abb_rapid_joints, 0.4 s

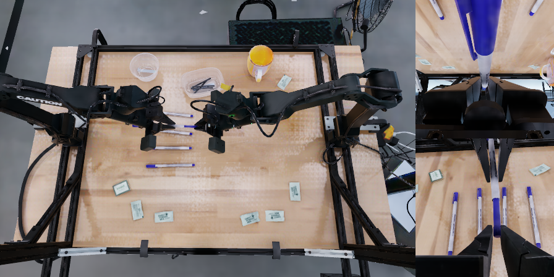R joints 2 97 62 -1 2 3, -5 19 152, 3 80 -60, 100 -4 0, 7. L joints 1 71 42 -12 1 1, -3 101 154, -1 -76 -65, 100 -1 0, 8. Camera -309 -17 972, 31 1 -95, 1 -100 -1
T_ROB_R: MoveAbsJ [2.1,97.1,61.6,-1.0,2.1,2.6], vmax, fine, tool0;
T_ROB_R: g_MoveTo 6.7;
T_ROB_L: MoveAbsJ [1.3,71.0,42.3,-12.4,0.8,0.8], vmax, fine, tool0;
T_ROB_L: g_MoveTo 8.1;

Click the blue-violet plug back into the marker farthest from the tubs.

T_ROB_R: MoveAbsJ [2.0,101.8,67.2,-2.1,2.1,2.3], vmax, fine, tool0;
T_ROB_R: g_MoveTo 0.0;
T_ROB_L: MoveAbsJ [1.4,71.1,42.3,-12.4,1.0,0.6], vmax, fine, tool0;
T_ROB_L: g_MoveTo 0.0;
